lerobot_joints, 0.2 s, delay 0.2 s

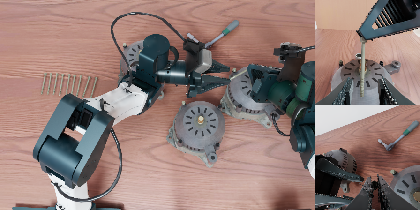R joints 6 64 44 -10 -23 23, 344 -154 235, 76 47 -44, 21 -83 -51, 8. L joints -29 111 60 41 62 7, 345 -94 198, 0 -99 -11, -100 -1 4, 25. Camera -3 1 921, 35 8 -93, 5 -100 -7
{"right_j1.pos": 6.0, "right_j2.pos": 63.6, "right_j3.pos": 44.0, "right_j4.pos": -9.5, "right_j5.pos": -23.3, "right_j6.pos": 23.0, "right_grip.pos": 8, "left_j1.pos": -28.7, "left_j2.pos": 111.3, "left_j3.pos": 59.9, "left_j4.pos": 40.6, "left_j5.pos": 62.4, "left_j6.pos": 6.7, "left_grip.pos": 26}

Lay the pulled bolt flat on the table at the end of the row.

{"right_j1.pos": 6.0, "right_j2.pos": 63.6, "right_j3.pos": 44.0, "right_j4.pos": -9.5, "right_j5.pos": -23.3, "right_j6.pos": 23.0, "right_grip.pos": 4, "left_j1.pos": -28.7, "left_j2.pos": 111.2, "left_j3.pos": 60.1, "left_j4.pos": 39.7, "left_j5.pos": 62.1, "left_j6.pos": 6.9, "left_grip.pos": 26}
